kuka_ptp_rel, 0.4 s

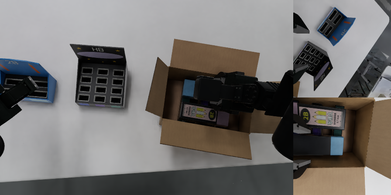R joints -74 -45 95 -98 -29 46 28, 513 -158 96, 29 24 -93, 95 -14 26, 53. L joints -35 74 -40 -126 138 8 65, 467 271 265, 55 -9 -83, 42 -83 37, 60. Camera 326 28 803, 24 -1 -97, 0 -100 0

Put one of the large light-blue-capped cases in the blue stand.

R: PTP_REL {A1 0.56, A2 1.30, A3 0.63, A4 3.43, A5 0.74, A6 -2.57, A7 1.34}
R: GRIP(54.4)
L: GRIP(60.2)
